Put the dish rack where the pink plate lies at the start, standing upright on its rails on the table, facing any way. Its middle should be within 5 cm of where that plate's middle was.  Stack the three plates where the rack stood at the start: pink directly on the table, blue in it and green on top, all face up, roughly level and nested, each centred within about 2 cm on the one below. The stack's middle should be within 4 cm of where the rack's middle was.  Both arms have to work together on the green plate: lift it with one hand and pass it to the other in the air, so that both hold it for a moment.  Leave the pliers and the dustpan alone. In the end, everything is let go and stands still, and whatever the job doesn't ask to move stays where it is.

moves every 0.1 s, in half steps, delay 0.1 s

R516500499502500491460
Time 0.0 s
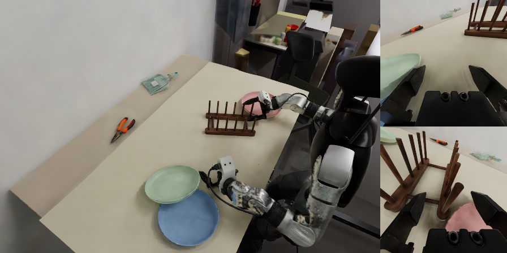C544 R560680458408538503495480598085e639661428 L517681383455539580589514543084e577666319

R534500497503498485460
R566496495508496470460
R588492492508494462475
R614488489512494449488
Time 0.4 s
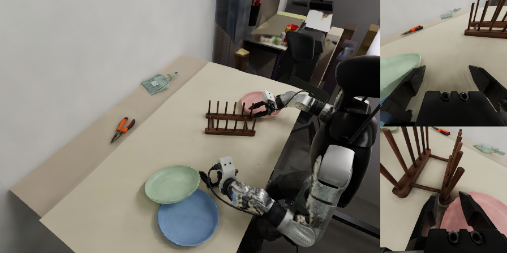C544 R569681458414550504491478597034e645657429 L517681383455539580589514543084e577666319

R627490484513492442500
R634488485514492440500
R632486487515494442500
R598484492518496460500
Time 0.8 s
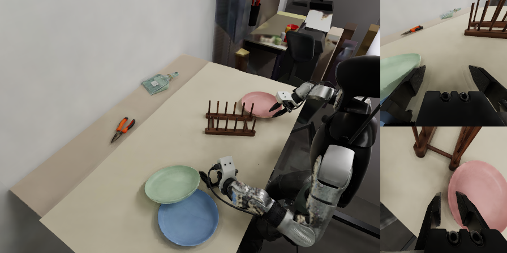C544 R592681455438578504477476594027e658645430 L517681383455539580589514543084e577666319

R567482498522498477500
R515480505526498509500
R481482506526500529500
R452482506525500544500
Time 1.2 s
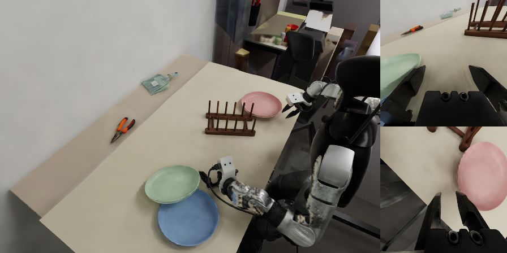C544 R602679453445583511472469591027e665639425 L517681383455539580589514543084e577666319

R444484505525498544500
R453490501519498535500
R465496501513498526500
R486502503507500513500
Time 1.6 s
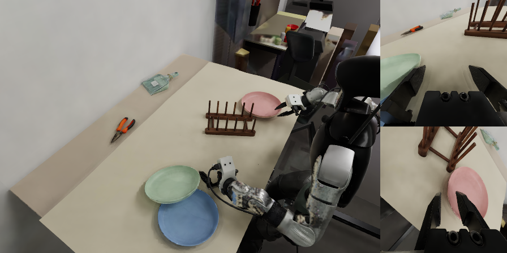C544 R593676453426564520481452586027e665646420 L517681383455539580589514543084e577666319

R497502505503502505500
R503502504
R505504503
R505504503
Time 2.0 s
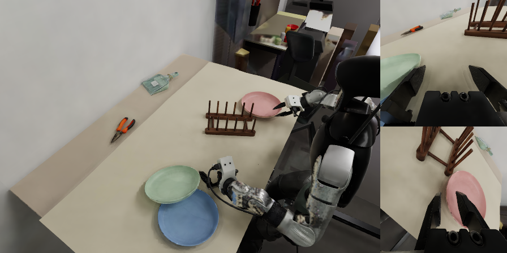C544 R591676453423561521484450585027e665648419 L517681383455539580589514543084e577666319

R505502503
R505502503
R504502501
hold
hold
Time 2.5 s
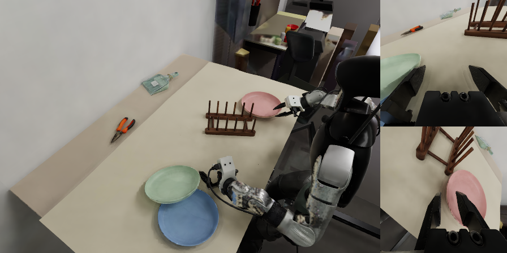C544 R592676453424561522484450585027e665648419 L517681383455539580589514543084e577666319

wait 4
R495508503
R491516508
R486530513502500500500
R482538514
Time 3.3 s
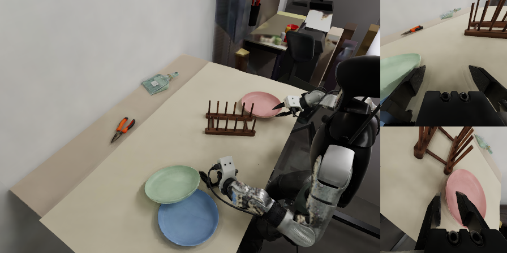C544 R591677455424561523485449585027e664648419 L517681383455539580589514543084e577666319

R480540514
R480540514
R486532509
R489524506
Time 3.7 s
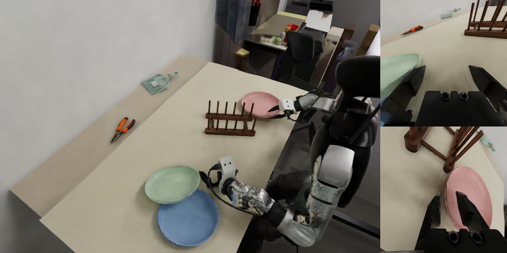C544 R587684458424561523485448584027e661651421 L517681383455539580589514543084e577666319

R494514501500500498473
R496506501500500500473
R498502498500500500487
hold
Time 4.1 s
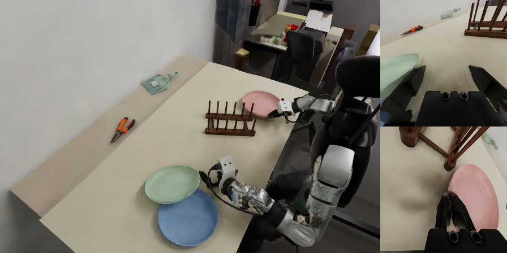C544 R587686458424561524485449584003e660652422 L517681383455539580589514543084e577666319

hold
hold
R498488498 L512494508505500495460
R498478498 L526488517510500488460
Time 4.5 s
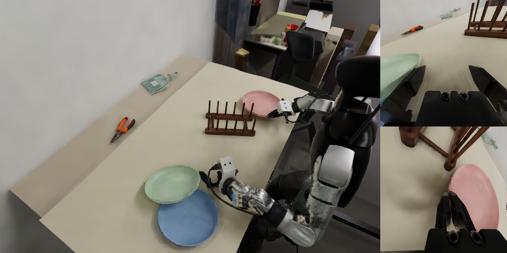C544 R587686458425561524485449584004e660652422 L517681383455539581589513543077e577666319

R507450503505492505498 L530470528518500478460
R514426509512486510498 L530456537521502473475
R526396515522474516498 L507436544524502469487
R530378516527464521498 L489422547526502466500
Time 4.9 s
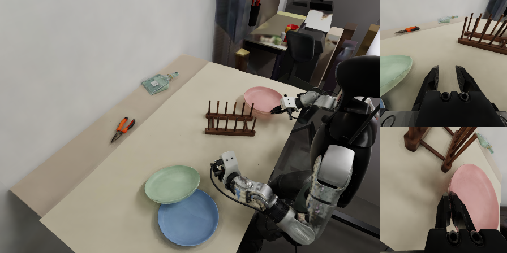C544 R589678459423560522481446582004e662649422 L522676388460535584590498544028e576667322

R513382505531460522498 L455414542522502467500
R496398493529462523498 L434414536518502468500
R455430462524468518498 L417418531514502467500
R425456444519474512498 L414422530513502465500
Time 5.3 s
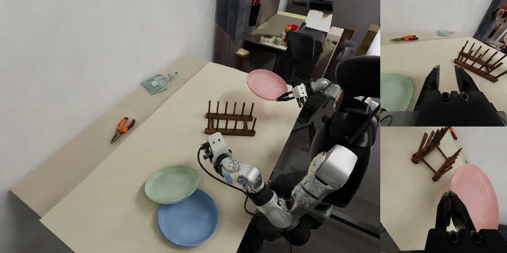C544 R590660458412546511471429565004e663645424 L510656398466529590588476541026e560661334

R396480421515480505498 L422430526512502469500
R384498412513482502498 L430442525510502469500
R381506406510486500498 L449458521508502478500
R381512408510486498498 L462470514505500485500
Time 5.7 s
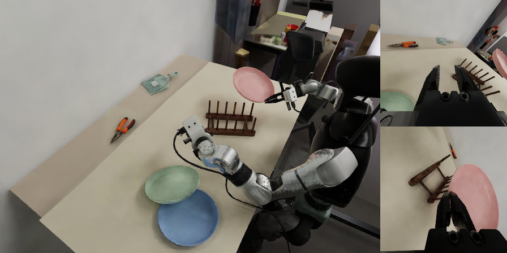C544 R571655446409541504467423555004e656646430 L499645402471527592584461538026e548650341

R385516409509488496498 L479486506503500493500
R386522411509488494498 L488490502
R388526411511488494498 L496492503
R386526413513488493498 L498488502
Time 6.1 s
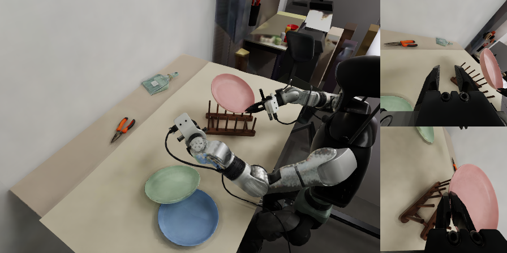C544 R546655426408540495462420546004e630649439 L495644403473527592581455537026e545645344

R398524429515490493498 L498488502
R405522434513490493498 L498488502
R428516460511496496498 L498490502
R443504473510498500498 L500494502
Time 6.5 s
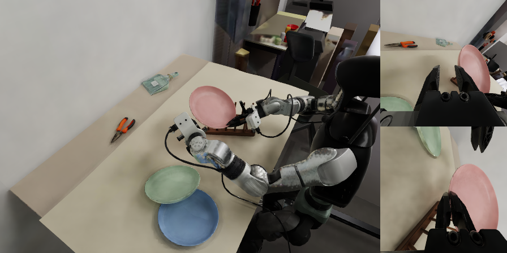C544 R530659412411544490455419539004e610650436 L495643403473527592582456537026e545644344

R468496492509500502498
R481490498505500505498
R491486504504500507498
R490482502504500507498
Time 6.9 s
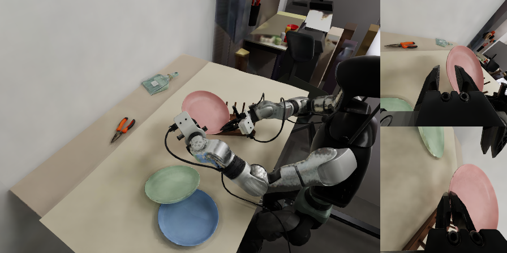C544 R527661411412546491454419537004e605649434 L495642403473527593582456537026e545644344

R492482502503500505498
R493484504503502505498
R494486501
R496490501
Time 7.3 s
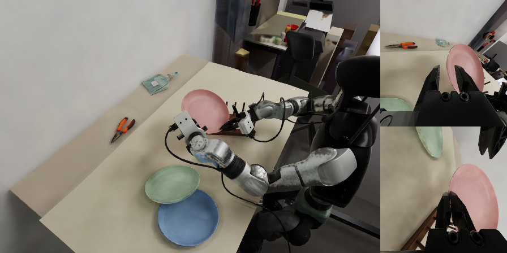C544 R526660411411545491455418536004e605649434 L495642403473527592582456537026e545644344

R496492501
R498494500
hold
hold
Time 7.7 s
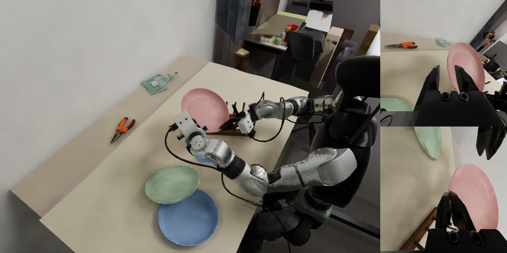C544 R526659411410544492456417536004e605649434 L495642403473527592582456537026e545644344

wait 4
L500502508
L499506516498500502500
L497514527
L497520535496498503500
L495522536
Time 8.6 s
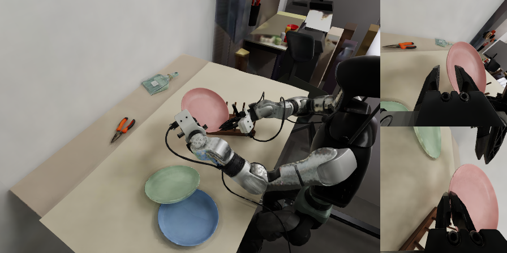C544 R526659411410544492456417536004e605649434 L495644408473527592583457537026e545644346

L497524533
L495520524
L495514517
L498508509498500502474
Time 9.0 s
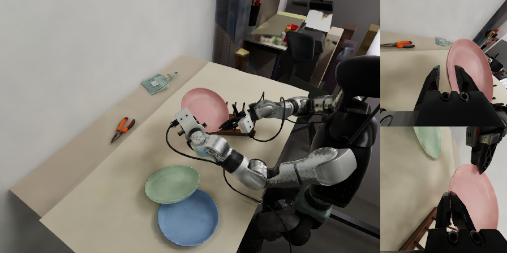C544 R526659411410544492456417536004e605649434 L495647412472527592582458538026e546645349

L499504506500500502474
L500500502500500502487
L500500502500502502495
L502500502500502500495
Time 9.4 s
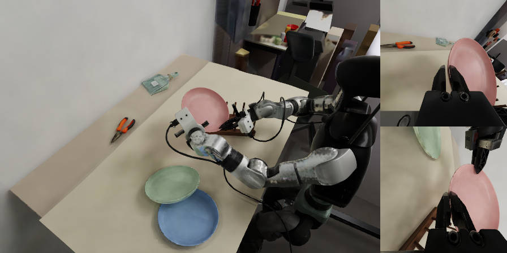C544 R526659411410544492457417536004e605649434 L494647413471527592583459538005e546645350

L502502502500500500495
R500500500500500500524
R500500500500500500524
R500502502500500500516
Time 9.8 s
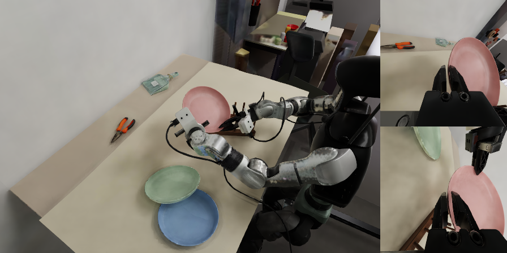C544 R526658410410543491457417536017e605649434 L495647413471527592583459538004e546645350

R500506502
R500506502
R500506502
R502506502
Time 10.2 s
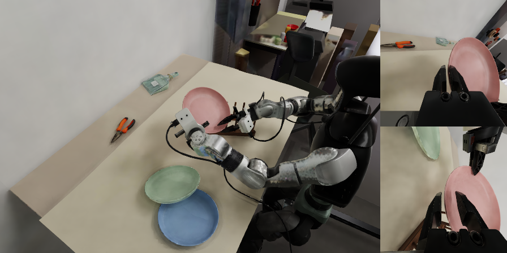C544 R525658411410542491457417535025e605649434 L495648413471528592583459539004e546645350

R510500498
R517494494
R534484497496502499500
R547480503492504500500
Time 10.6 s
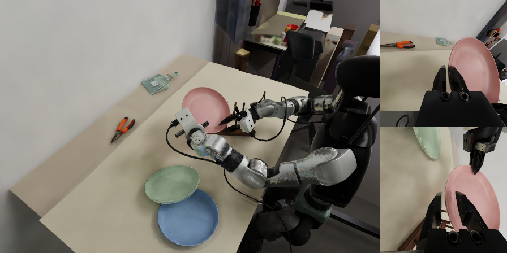C544 R528657411410543491457417536025e608649435 L495648413471528592583459539004e546645350

R565478528480512502500
R575478546470518504500
R584486573456524505500
R585486587447528509500
